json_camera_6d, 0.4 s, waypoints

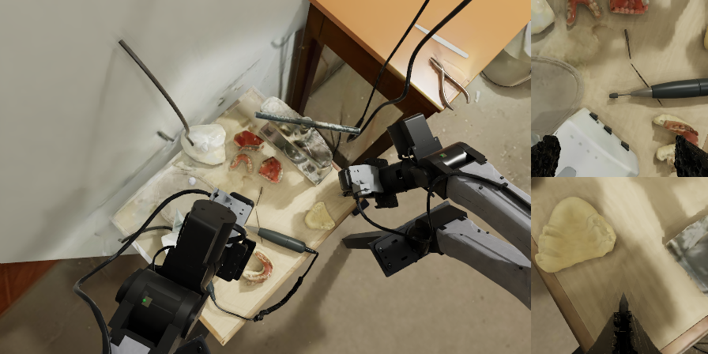R 185 35 749, -60 28 75, -15 -96 24, 6. L -71 98 607, 17 -18 97, 89 44 -8, 73. Camera 775, 0 -20 -98
{"right": {"position": [0.185, 0.035, 0.749], "rotation": [-0.784, -0.034, -0.620, -0.151, -0.958, 0.244], "gripper": 0.006}, "left": {"position": [-0.071, 0.098, 0.607], "rotation": [0.413, -0.880, -0.237, 0.894, 0.441, -0.079], "gripper": 0.073}}

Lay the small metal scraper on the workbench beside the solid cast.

{"right": {"position": [0.171, 0.028, 0.735], "rotation": [-0.720, -0.025, -0.693, -0.165, -0.965, 0.206], "gripper": 0.002}, "left": {"position": [-0.070, 0.098, 0.607], "rotation": [0.409, -0.882, -0.233, 0.896, 0.437, -0.081], "gripper": 0.074}}
